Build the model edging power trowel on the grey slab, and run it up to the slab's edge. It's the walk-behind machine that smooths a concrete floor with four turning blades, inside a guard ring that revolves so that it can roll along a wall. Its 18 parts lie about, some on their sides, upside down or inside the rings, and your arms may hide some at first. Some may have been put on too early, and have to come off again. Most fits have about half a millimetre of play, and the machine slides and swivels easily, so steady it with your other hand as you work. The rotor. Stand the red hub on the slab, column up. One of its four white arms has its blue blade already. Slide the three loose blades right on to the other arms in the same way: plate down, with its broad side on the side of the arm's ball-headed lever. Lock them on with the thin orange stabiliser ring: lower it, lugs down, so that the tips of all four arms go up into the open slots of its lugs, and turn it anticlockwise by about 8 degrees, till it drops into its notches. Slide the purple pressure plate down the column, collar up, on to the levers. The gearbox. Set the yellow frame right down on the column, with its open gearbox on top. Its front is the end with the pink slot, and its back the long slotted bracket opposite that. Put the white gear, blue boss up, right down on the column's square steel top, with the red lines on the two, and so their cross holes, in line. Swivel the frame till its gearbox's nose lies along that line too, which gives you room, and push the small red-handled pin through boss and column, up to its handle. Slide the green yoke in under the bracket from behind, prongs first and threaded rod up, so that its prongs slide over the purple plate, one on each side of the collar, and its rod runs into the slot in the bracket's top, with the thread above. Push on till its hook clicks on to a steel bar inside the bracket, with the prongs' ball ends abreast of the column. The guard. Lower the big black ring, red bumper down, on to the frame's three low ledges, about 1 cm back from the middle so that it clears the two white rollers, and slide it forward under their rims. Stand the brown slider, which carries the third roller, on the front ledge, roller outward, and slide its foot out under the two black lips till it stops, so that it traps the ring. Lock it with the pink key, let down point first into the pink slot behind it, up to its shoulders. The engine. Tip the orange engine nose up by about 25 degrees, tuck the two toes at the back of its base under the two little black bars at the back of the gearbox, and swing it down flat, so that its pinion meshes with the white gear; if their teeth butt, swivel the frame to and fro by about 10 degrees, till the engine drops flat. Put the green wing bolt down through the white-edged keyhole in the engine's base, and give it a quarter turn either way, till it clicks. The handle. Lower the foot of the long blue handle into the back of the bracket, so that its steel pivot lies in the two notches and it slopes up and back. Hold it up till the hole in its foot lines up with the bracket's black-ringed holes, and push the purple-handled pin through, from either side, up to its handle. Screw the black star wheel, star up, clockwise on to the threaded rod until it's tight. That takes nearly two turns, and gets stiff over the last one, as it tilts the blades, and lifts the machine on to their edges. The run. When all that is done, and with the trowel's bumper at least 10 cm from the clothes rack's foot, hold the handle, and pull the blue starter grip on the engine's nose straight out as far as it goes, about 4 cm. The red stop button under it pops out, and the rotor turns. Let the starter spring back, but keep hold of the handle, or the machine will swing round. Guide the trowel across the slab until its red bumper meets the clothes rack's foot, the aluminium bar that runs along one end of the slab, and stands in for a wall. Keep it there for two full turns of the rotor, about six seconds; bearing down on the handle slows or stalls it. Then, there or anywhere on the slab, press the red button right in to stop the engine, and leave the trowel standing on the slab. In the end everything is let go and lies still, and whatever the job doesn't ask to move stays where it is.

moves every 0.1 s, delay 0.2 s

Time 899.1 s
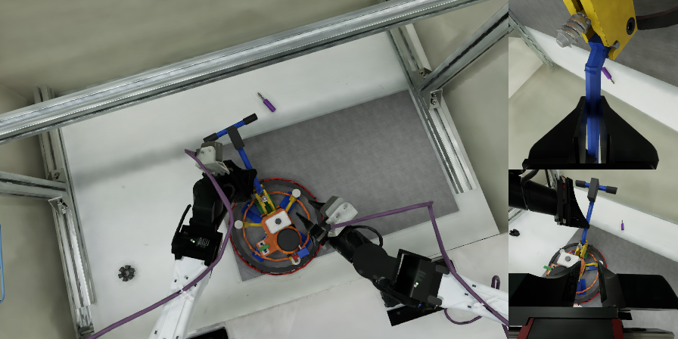C579 R526688268433533566570501571034 L498704291538549579419559502014

R483501527500494500500
R482501528501494500500
R482502538501495500500
R485501531501496500500
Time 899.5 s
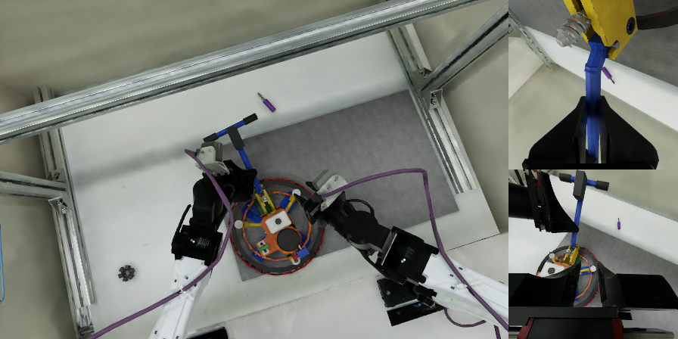C579 R525692279435539566572502570034 L498704291538549579419559502014

R484503530501495501500
R483503530501495501500
R483506538501496501500
R485505531501496501500
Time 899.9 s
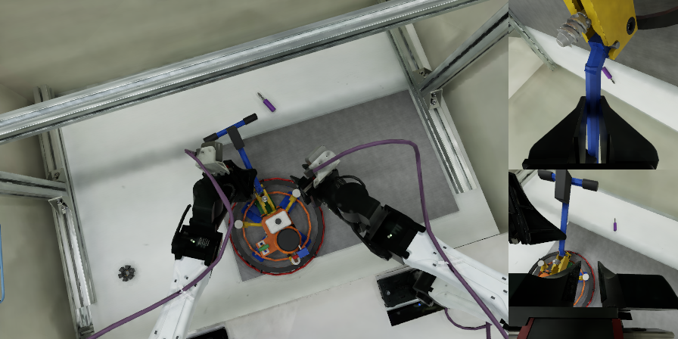C579 R524695290437542566573502568034 L498704291538549579419559502014

R485507530501496500500
R484507531502496501500
R483509539502496500500
R487509532502496500500
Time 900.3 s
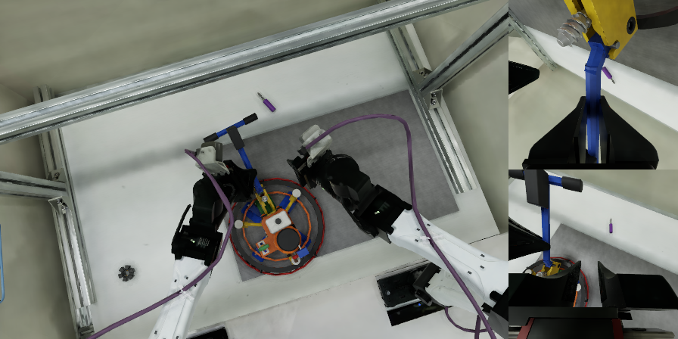C579 R523700300440545565574502567034 L498704291538549579419559502014

R488512531501496500500
R486512532502496501500
R484514538502497501500
R487512531502497500500
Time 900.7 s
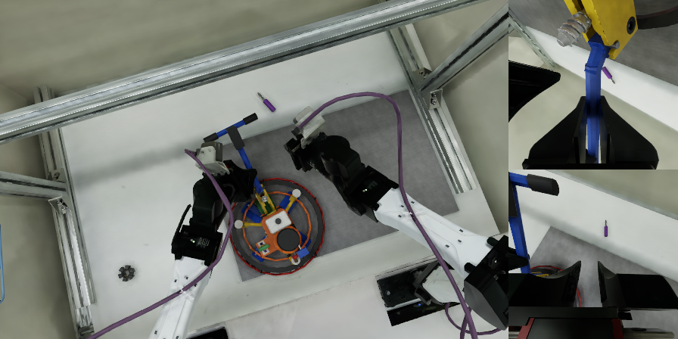C579 R522705310442548565575502566034 L498704291538549579419559502014

R488515530501497500500
R488515531501497500500
R486518538501497500500
R489518530501497500500
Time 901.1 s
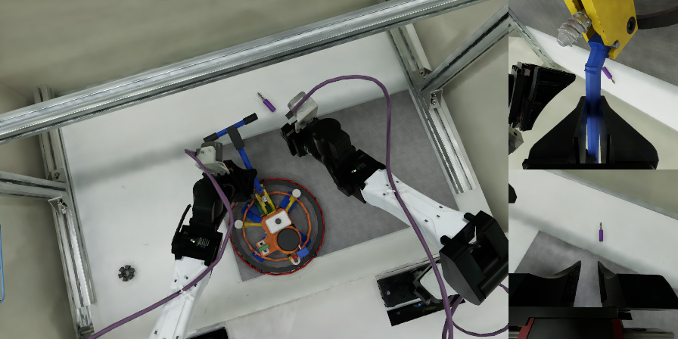C579 R520711320444550566577502564034 L498704291538549579419559502014

R491520526501497499500
R490516522501496500500
R488512523502496500500
R490513521502496500500
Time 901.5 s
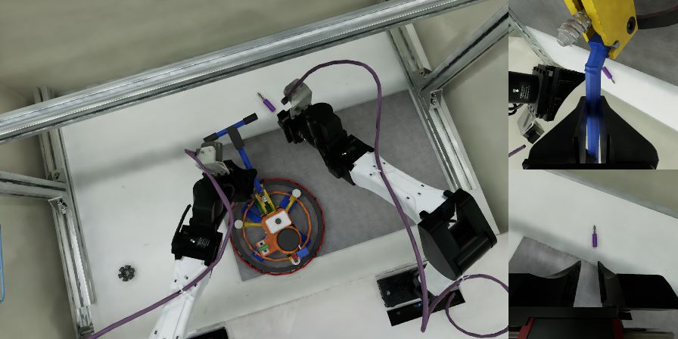C579 R519717330446553566578502563034 L498703291538549579419559502014

R493513517501497500500
R493510511501496500500
R492508510501496500500
R492507508501496500500
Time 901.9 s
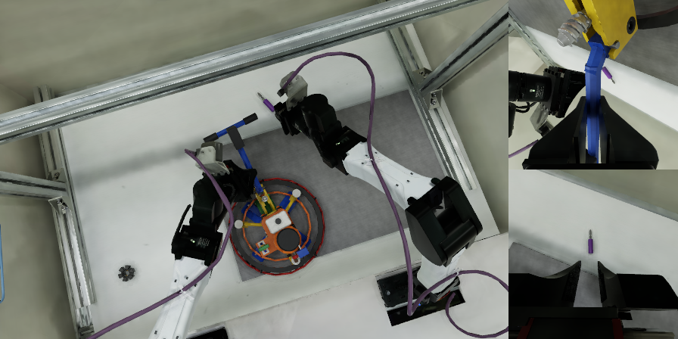C579 R518721336447553566578501562034 L498703291538549579419559502014

R493508509501496500500
R494511508500496500500
R495513508500496499500
R495512507500496499500
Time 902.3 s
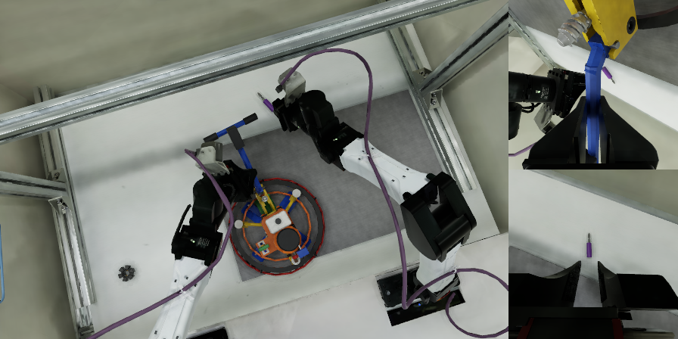C579 R517722338447553566578501562034 L498703291538549579419559502014

R495509504500496499500
R495507502500496500500
R495506500500496500500
R496506500500496500500
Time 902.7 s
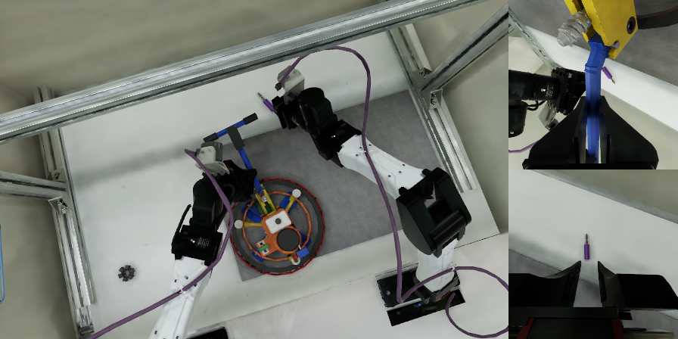C579 R517724340447553566579501562034 L498703291538549579419559502014

R496506500500496500500
R496506500500496500500
R496505500501497500500
R496502501
R497499501
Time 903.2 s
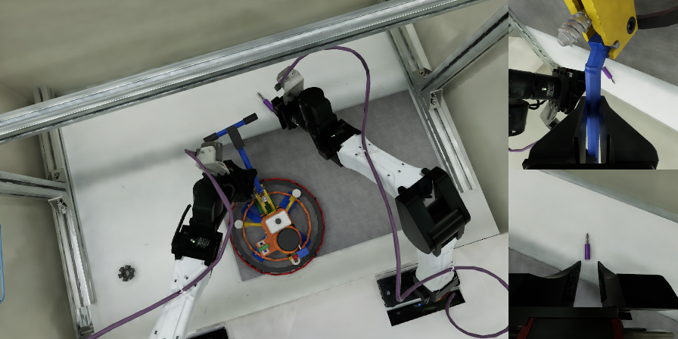C579 R517725340446554565577502563034 L498703291538549579419559502014

R497496502
R498496502
R498497501
R499498500
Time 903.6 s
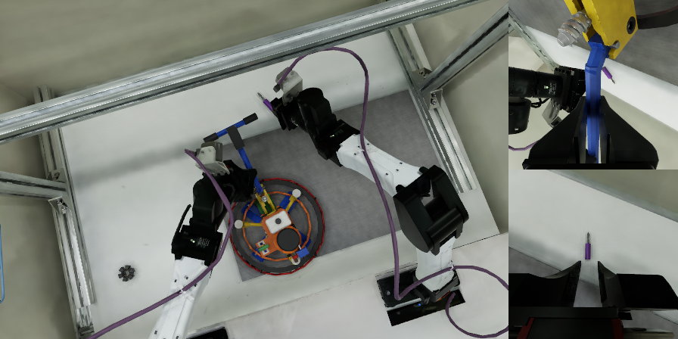C579 R516726340445554564577501564034 L498703291538549579419559502014

hold
hold
hold
hold
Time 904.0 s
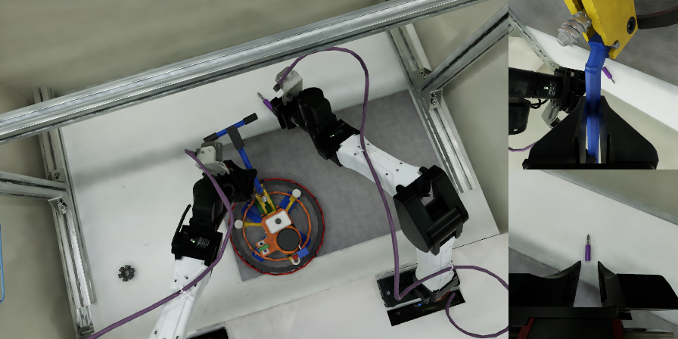C579 R516725340445552565576501564034 L498703291538549579419559502014

R498503500
R496506501
R492512502
R488516503
R490514503
R491512503
R490507502
R489505503
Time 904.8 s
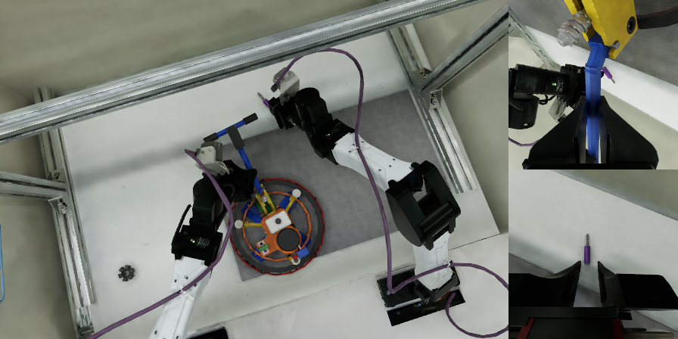C579 R515730342445553564576501565034 L498703291538549579419559502014

R490505502
R492507502
R493508502
R494506503
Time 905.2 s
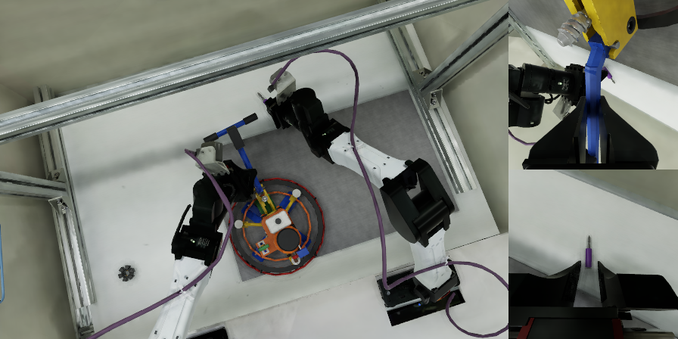C579 R513732343444553564576501565034 L498703291538549579419559502014

R495506502
R495504501
R495502501
R496501500
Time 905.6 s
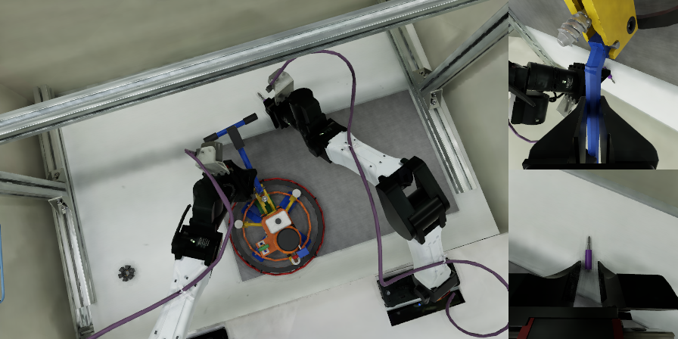C579 R512734344444553564576501565034 L498703291538549579419559502014

R496501500
R497501499
R497502499
R497501499
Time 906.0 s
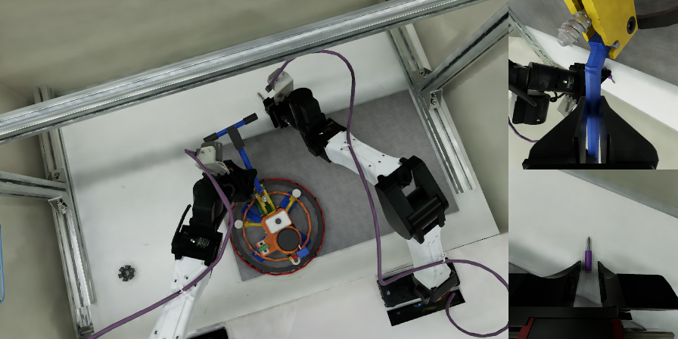C579 R512734344444553564576501565034 L498703291538549579419559502014

R498501499
hold
hold
hold
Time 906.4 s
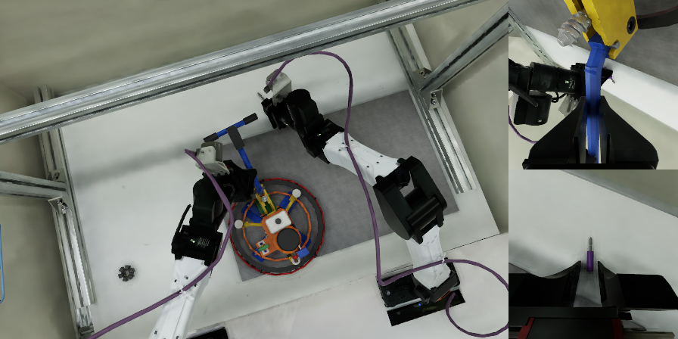C579 R511734344445553565576501565034 L498703291538549579419559502014

hold
R501500501
R502501502
R503501503
R503501503499501500500
R502501502499500500466
R502500501499500500466
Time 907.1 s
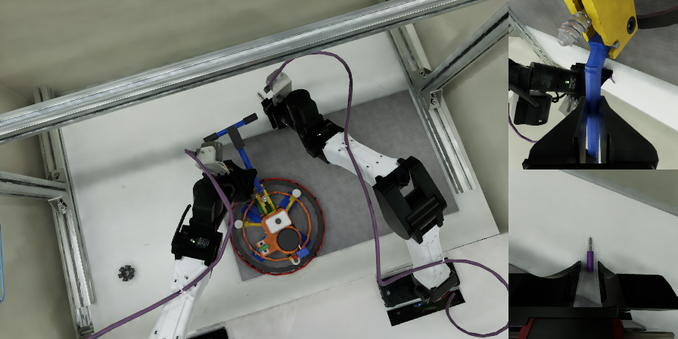C579 R511734344445553565577501564034 L498703291538549579419559502014

R502502500499500499478
R503502500499500499487
R503502500499500499487
R503502500499500499487
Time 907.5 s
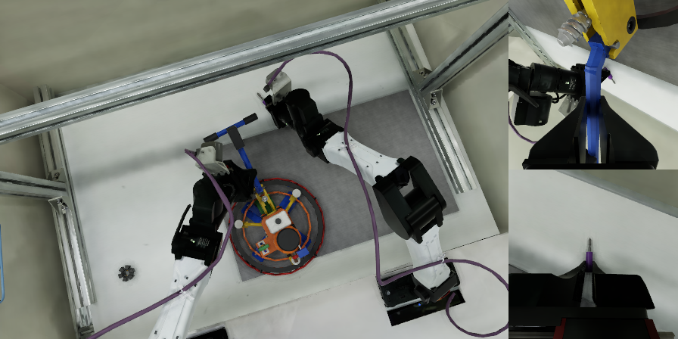C579 R510734344445552565577501564013 L498703291538549579419559502014

R502502500
R502502500
R502502500
R502502500
R502502500
R502502500
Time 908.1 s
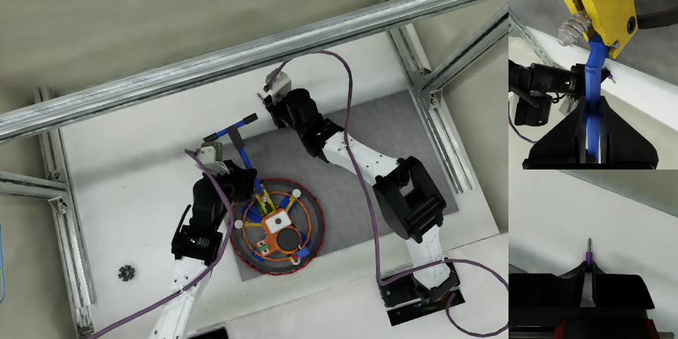C579 R510734344445553565577501564013 L498703291538549579419559502014

R502502500
R502502500
R501502500
R501502499
R500502499
R500502499
R500502499
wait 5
R500495499
R500489499
R501484498
R501478497500499500490
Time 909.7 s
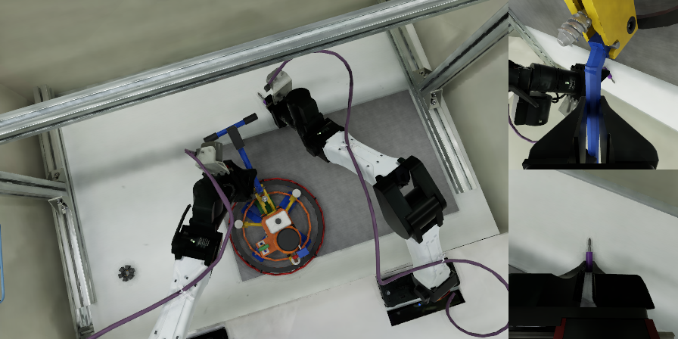C579 R511734344445553565577501564013 L498703291538549579419559502014

R502477492501495500490
R504475487501491500490
R506473477502484500490
R508471469503478501490
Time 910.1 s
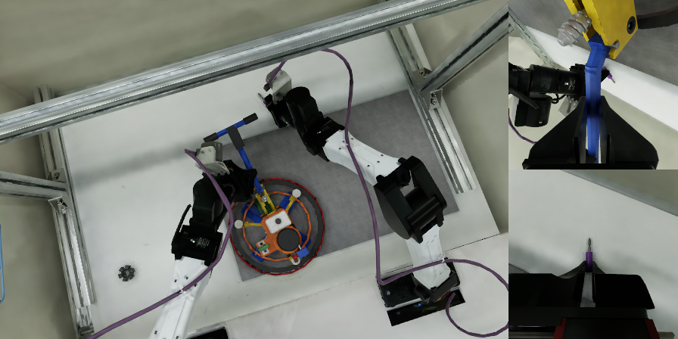C579 R511734344445555563576501565013 L498703291538549579419559502014

R507468464505473501490
R505466463506471502490
R503464463507469503490
R502464461507468504490
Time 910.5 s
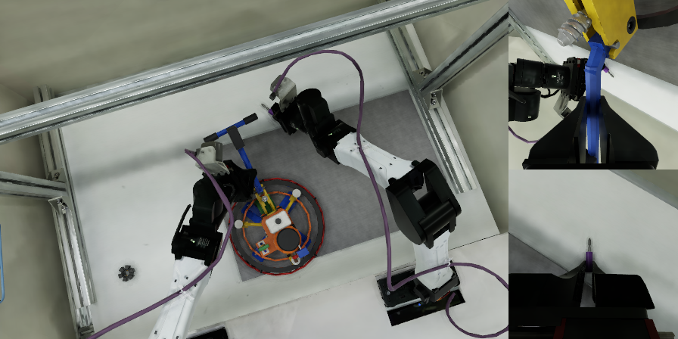C579 R515733336437558552564502577013 L498703291538549579419559502014

R503465460507468504490
R504467458507468503490
R505469456506467503490
R505471455506467503490
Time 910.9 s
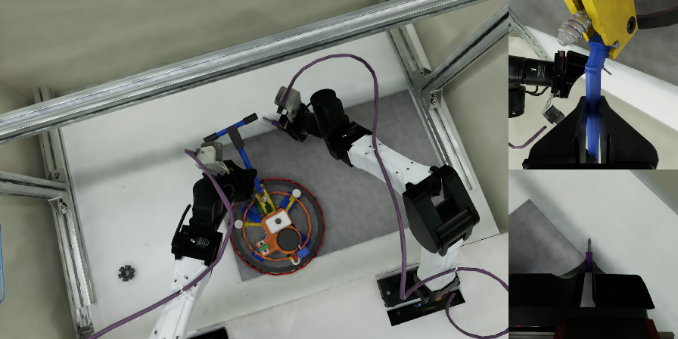C579 R517729327425556534542501591013 L498703291538549579419559502014

R507473454505467503490
R508475452505467503490
R509476450504467502490
R510475450504467503490
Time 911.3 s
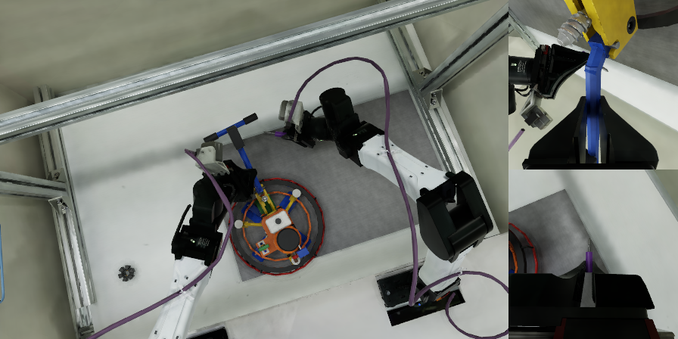C579 R519725318418555514515498599013 L498703291538549579419559502014

R509473450503467503490
R508469453504467504490
R506467455504468505490
R506469456503471505490
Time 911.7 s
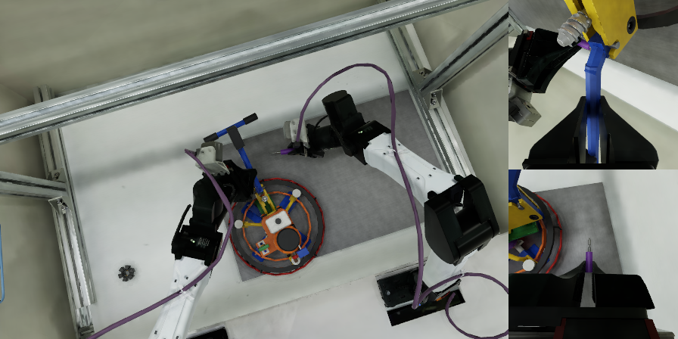C579 R523724306418557490487498599013 L498703291538549579419559502014

R506475461501477505490
R504480464500481505490
R502483467499483504490
R499483474499487504490
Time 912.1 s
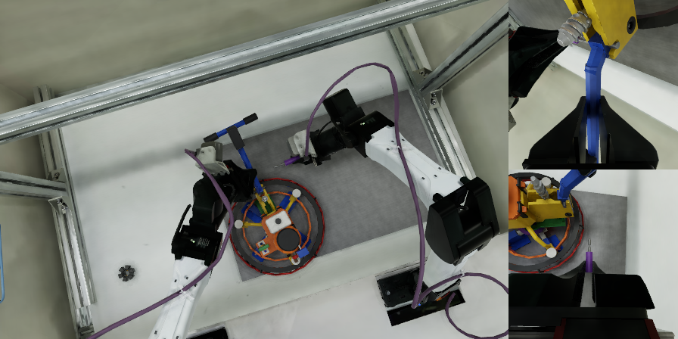C579 R525720299422557474464494593013 L498703291538549579419559502014

R494486478498491505490
R491491480497494504490
R489495480497496504490
R490495481496496504490
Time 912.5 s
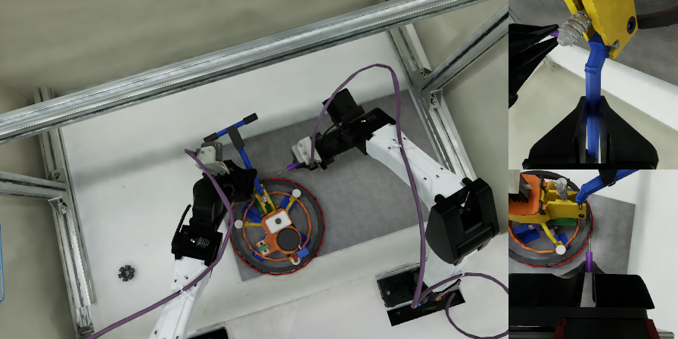C579 R526718296424557468456492589013 L498703291538549579419559502014

R490497481496497504490
R491498482496498503490
R489500482496498503490
R490498482496498503490
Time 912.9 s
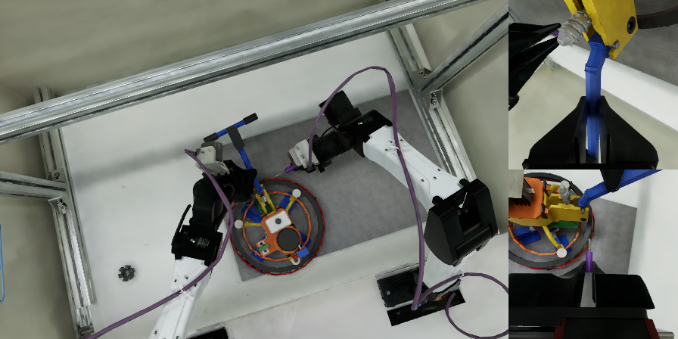C579 R525718294425557467454491588013 L498703291538549579419559502014

R492496484496498503490
R495496485496498503490
R497496486495498503490
R497496485495498502490
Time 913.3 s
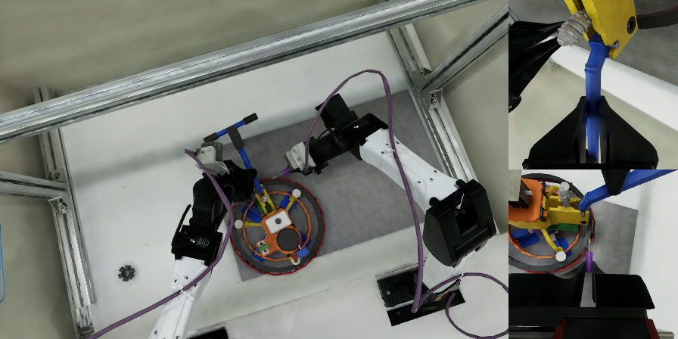C579 R523719293425557467454491588013 L498703291538549579419559502014

R497496485495498502490
R497496486496499502490
R498496489497499502490
R499494494
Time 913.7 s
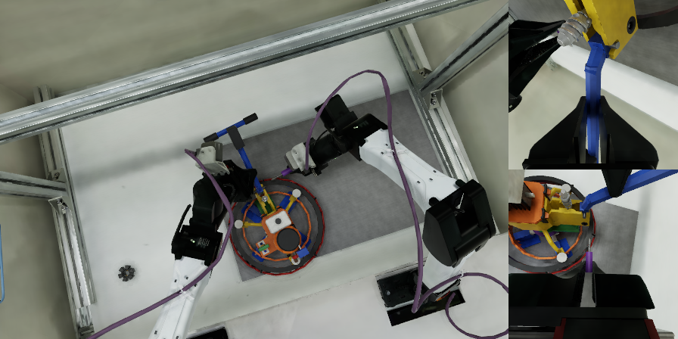C579 R522719292425555465453492588013 L498703291538549579419559502014

R498491500
R499491502
R499492503
R500494503
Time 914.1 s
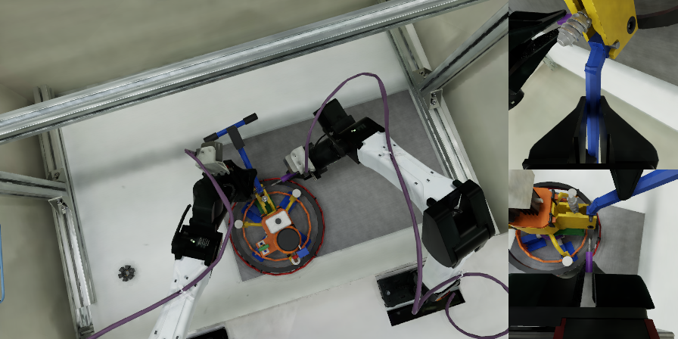C579 R522720289425554462453495588013 L498703291538549579419559502014

R500497502
R500500502
R500501502
hold
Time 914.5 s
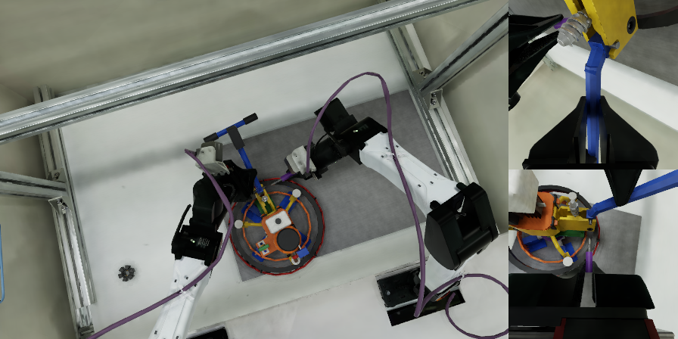C579 R522718289424553463453493588013 L498703291538549579419559502014

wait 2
R499501500 L499501500
R498501499 L499502500
R495501498 L499503501500500499490
R493502496 L499504501499500498490
R494502495 L500504501
R494503494499501499490 L500505500
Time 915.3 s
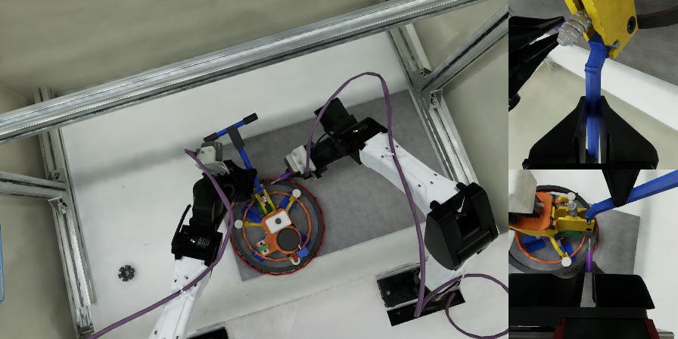C579 R521718290423553464453492588013 L498703291538549579420559502014

R494504494 L499506500
R496504495 L499507500
R496503496 L499507500
R497502496 L499507500
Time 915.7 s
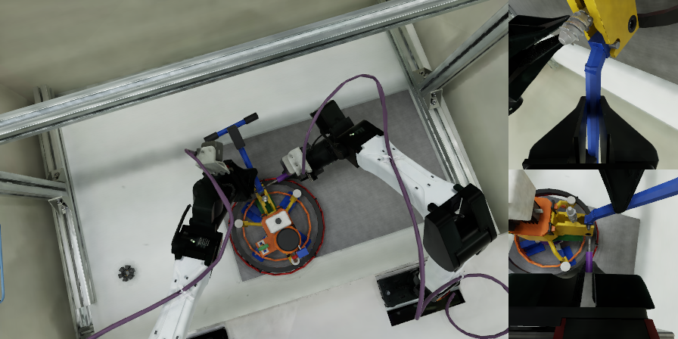C579 R519718289423553463453493588013 L498703291538548579420560503014

R499503497 L499507500
R500503497 L499507500
R501503497 L499507500
R501503498 L499507499
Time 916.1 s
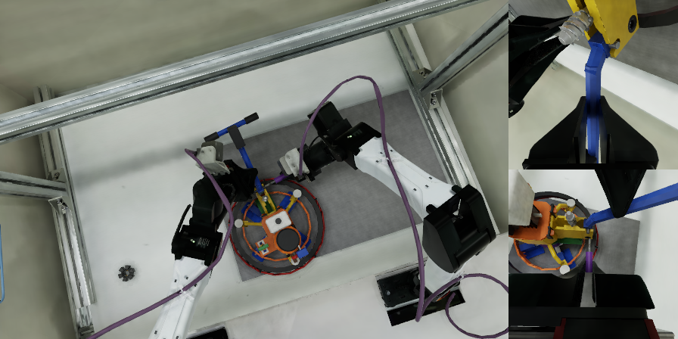C579 R518718288423552464453493588013 L499703291539548579420560503014

R501503497 L499506499
R501503498 L499505499
R501502498 L499505499
R501502499 L499505498
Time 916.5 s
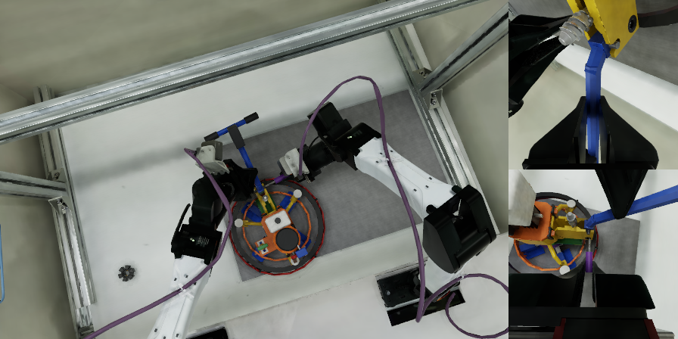C579 R518718288423552464454493588013 L499703292539548579421561503014

L498504498
R501501502 L499504498
R501501502 L498504498
L499504498
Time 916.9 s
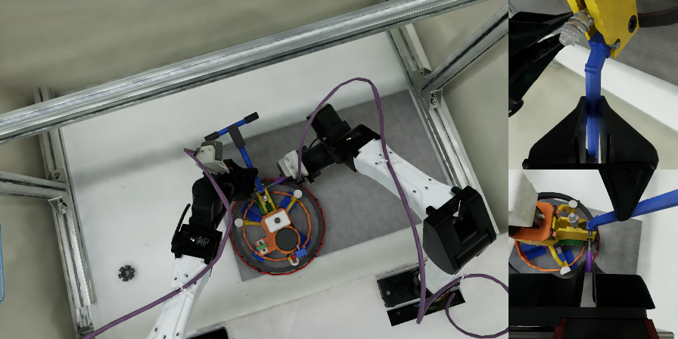C579 R518718287424553463453494588013 L499703292540547579421561503014

L499504498
L499503498
L499504498
L499504498
L500503498
L500503498
L500503498
L500503498
L500503498
L500503498
L500503498
L500503498
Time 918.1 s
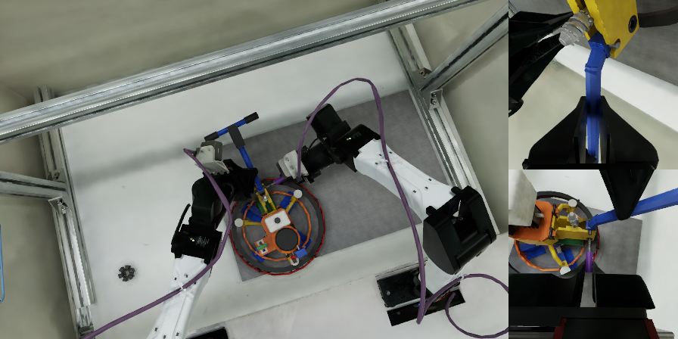C579 R518718287424553464453494588013 L499704292540547579421561503014

hold
hold
hold
R500500500500501501490 L501500500499501499490
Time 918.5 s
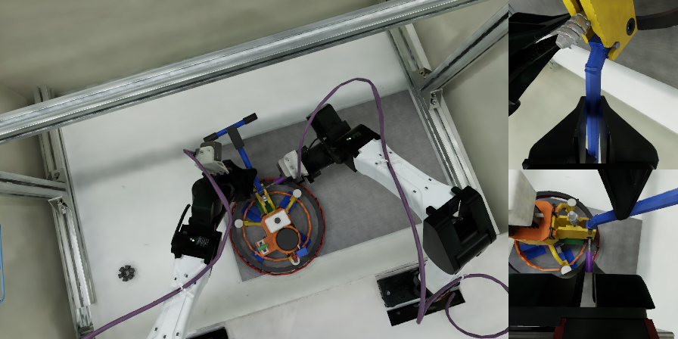C579 R518718287424553464453494588013 L498704292539548579421561502014

R499500499 L500501500
R498500498500502500490 L500501500497501499490
R498499497 L500501501497501499490
R497498498500503500490 L501501501497501499490
R495498497
R494499496
